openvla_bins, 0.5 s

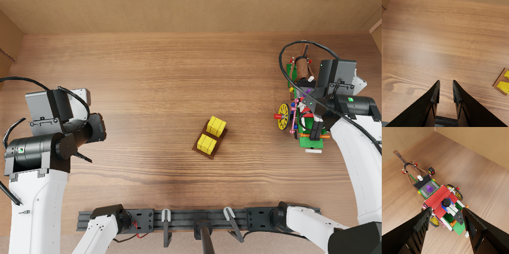R 395 -68 635, 53 -12 84, 64 70 -31, 57. L -266 -10 593, -9 -21 97, 99 -16 5, 25. Camera 791, 0 -32 -95

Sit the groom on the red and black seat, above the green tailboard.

79 136 119 129 127 129 166 128 128 128 128 128 128 71
